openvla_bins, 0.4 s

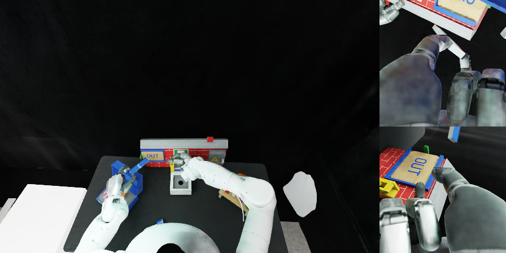R -117 198 1098, -90 25 37, -36 7 -93, 22, tips -50 -76 198, -47 -105 196, -26 -72 102, -8 -80 92, 10 -88 83. L -317 249 1037, 41 -29 86, -72 -69 11, 28, tips -44 79 193, -45 117 193, -23 77 100, -6 82 91, 13 89 80. Camera 1183, 3 -68 -73

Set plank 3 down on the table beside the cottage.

101 136 119 91 107 218 64 128 128 128 128 128 128 128 128 128 128 128 128 128 128 128 144 124 142 116 125 144 40 128 128 128 128 128 128 128 128 128 128 128 128 128 128 128
